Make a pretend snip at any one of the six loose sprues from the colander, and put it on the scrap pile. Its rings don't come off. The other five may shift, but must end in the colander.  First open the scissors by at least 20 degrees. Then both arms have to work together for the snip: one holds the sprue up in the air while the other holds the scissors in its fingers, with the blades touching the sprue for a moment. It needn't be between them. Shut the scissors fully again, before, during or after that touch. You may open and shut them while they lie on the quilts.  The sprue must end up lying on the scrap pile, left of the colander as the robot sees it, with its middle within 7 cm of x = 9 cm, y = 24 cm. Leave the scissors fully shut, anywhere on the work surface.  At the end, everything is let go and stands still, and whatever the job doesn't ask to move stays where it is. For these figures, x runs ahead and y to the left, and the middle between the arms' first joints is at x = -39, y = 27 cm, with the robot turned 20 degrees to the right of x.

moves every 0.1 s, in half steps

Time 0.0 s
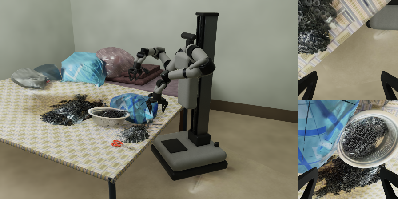C520 R471641737474596489465480408089e527603824 L514674654498600496593503538089e585587625

R500500500498502499500e500500500
R496500499493508495500e501500503
R491502501485514488500e502500505
R485502499476522483500e504500506
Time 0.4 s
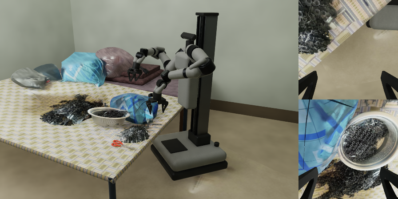C520 R470642737479597485459477412089e527603824 L514674654498600496593503538089e585587625

R479494499471530481500e505502508
R475490497465536479500e505502508
R470488500460542475500e507506511
R467482497458544474500e505508508
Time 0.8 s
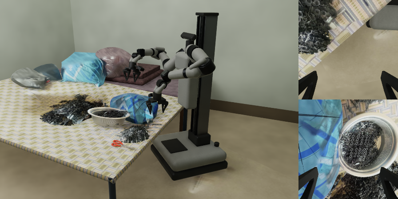C520 R466641737490593466433468433089e528604826 L514674654498600496593503538089e585587625

R466484494457546472500e504508508
R465488498457548467500e502512507
R470490495459548466500e500516506
R475490493462546465500e494518504
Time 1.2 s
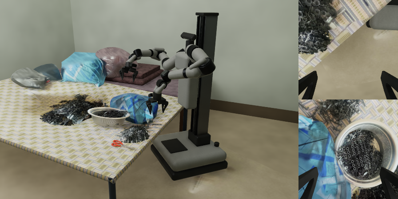C520 R461642736496582442408474469089e528606826 L514674654498600496593503538089e585587625

R483492488466542464500e493522502
R492482474467536467500e491522497
R498482471473530469500e488516493
R510498472479524465500e488516491
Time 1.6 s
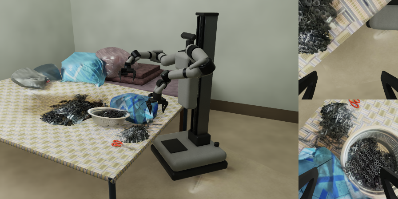C520 R460642732501569427400497496089e526610826 L514674654498600496593503538089e585587625

R517502470484520467500e486514491
R517498470489514473500e488510491
R518496473490510480500e490508492
R516496480493506485500e494508494
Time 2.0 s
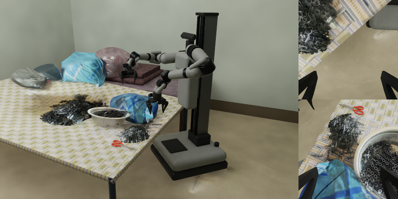C520 R464643727506562422401516505089e524612825 L514674654498600496593503538089e585587625

R513500488497504490500e495504496
R506500494e497502497
R503500497
R503500497
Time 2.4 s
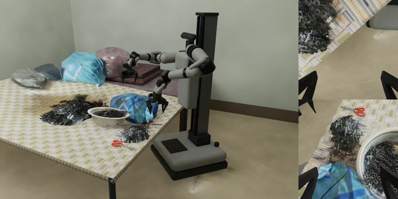C520 R464642726506561421402518506089e524613824 L514674654498600496593503538089e585587625

R505502498
R503502499
R503502499
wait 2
L465518485503490503491
L431536468505482508491
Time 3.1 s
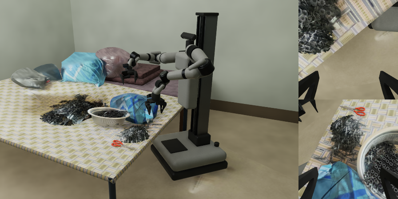C520 R465643726506561421402519507089e524613824 L509675651496600497591505542082e583589625

L414548462507478509486
L422552474511480506491
L418550474510480508485
L418548474509480510490
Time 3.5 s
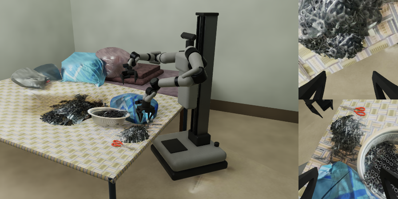C520 R465643726506561421402519507089e524613824 L492684642490599500582509556062e573602625

L418550474509478510485
L417550476512478509491
L416550478512480509486
L417548476509480510491
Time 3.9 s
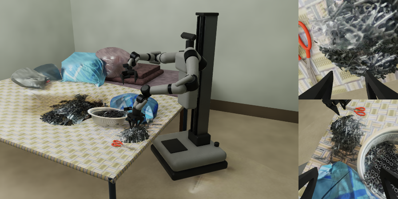C520 R465643726507561421402519507089e524613824 L475693635483598504571510569042e563614629

L419546477507482509486
L421544478507482509492
L431536484507486509490
L442532490506488506494
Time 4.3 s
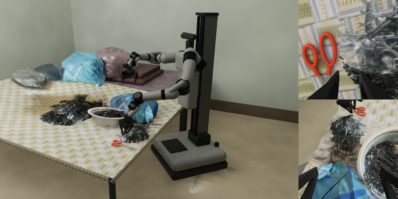C520 R465643726507561421402519507089e524613824 L461701629477597506561510578026e553622637

L454526492504490506493
L462520495503492503500
L474512497501496503500
L483508500501498503500
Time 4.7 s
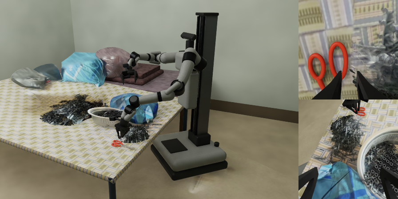C520 R465643726507561421402519507089e524613824 L455705627475597506557510582021e546625642

L485498499
L494500498
hold
L496496499
L496498499
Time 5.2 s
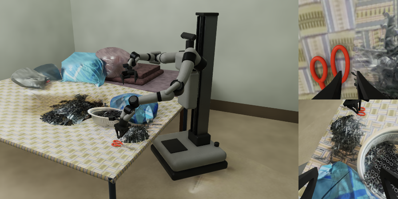C520 R465643726506561421402519507089e524613824 L454705627474596507557510582021e546625643

hold
hold
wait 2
L494508498
L492514499500498500500
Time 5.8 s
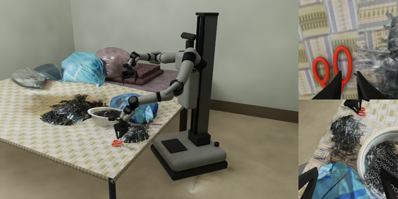C520 R465643726507561421402519507089e524613824 L453706626474596506556511582021e545625644

L492514504
L494514506
L497514503
L499512502
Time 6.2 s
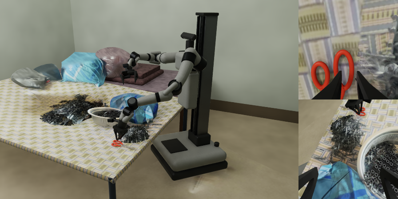C520 R465643726507561421402519507089e524613824 L452708626473596506556511582021e543626646

L501514503
L501516504
L502516505
L504514506
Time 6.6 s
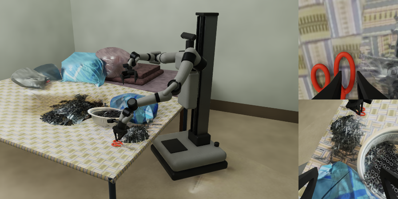C520 R465643726507561421402519507089e524613824 L451710627473596505556511582021e542626647

L505510504
L504508501
L504508501
L505506504
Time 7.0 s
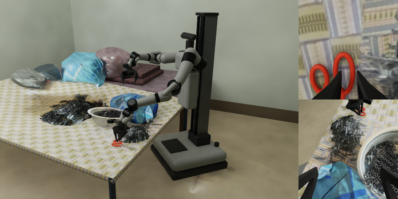C520 R465643726507561421402519507089e524613824 L451710626473596505556511582021e541626647

L505506504
L503506503
L501504503
L504504501
L503504499501498498493
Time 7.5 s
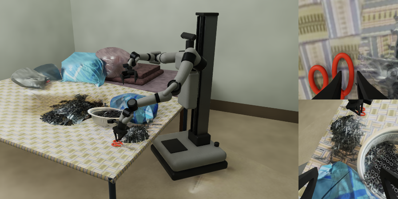C520 R465643726507561421402519507089e524613824 L451710627473596506556511582019e541627648

L501502496501498498493
L499502496
L493498495
L494498498
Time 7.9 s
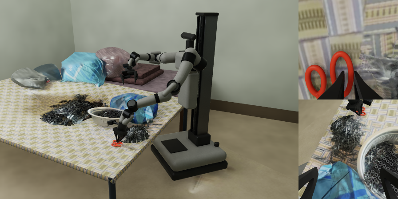C520 R465643726507561421402519507089e524613824 L452712626474596505555510583013e540627649

L496494501
L496494501
L496494499
L498496499
